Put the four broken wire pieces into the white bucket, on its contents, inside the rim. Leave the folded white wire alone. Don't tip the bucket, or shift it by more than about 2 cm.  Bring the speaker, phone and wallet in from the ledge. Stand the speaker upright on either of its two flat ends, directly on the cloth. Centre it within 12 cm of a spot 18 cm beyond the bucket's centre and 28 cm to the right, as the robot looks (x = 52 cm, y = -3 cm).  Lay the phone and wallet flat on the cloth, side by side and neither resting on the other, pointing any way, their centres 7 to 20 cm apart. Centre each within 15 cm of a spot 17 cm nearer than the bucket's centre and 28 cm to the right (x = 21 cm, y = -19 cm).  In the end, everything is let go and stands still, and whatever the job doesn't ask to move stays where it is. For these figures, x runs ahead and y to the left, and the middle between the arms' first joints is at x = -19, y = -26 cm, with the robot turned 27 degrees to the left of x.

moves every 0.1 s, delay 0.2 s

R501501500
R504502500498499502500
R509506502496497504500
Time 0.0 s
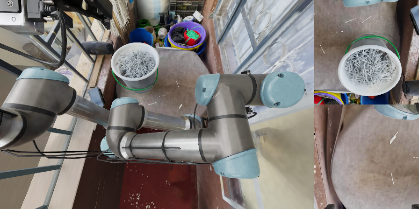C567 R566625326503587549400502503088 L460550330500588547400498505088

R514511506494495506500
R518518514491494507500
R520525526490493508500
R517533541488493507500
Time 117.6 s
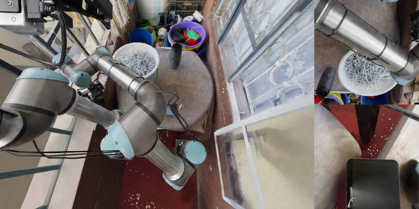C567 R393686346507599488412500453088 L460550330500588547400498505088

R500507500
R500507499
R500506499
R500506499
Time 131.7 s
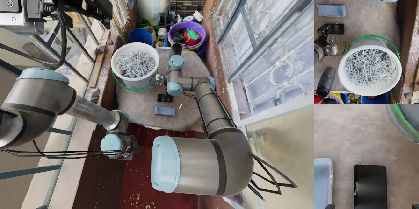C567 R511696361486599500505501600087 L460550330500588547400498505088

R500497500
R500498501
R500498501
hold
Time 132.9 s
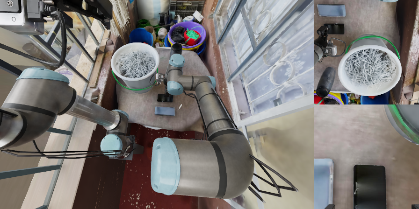C567 R511695362486599500505500600087 L460550330500588547400498505088

hold
hold
hold
hold
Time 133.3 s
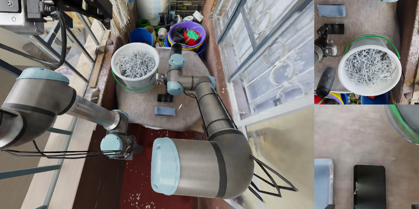C567 R511695362486599500505500600087 L460550330500588547400498505088

done
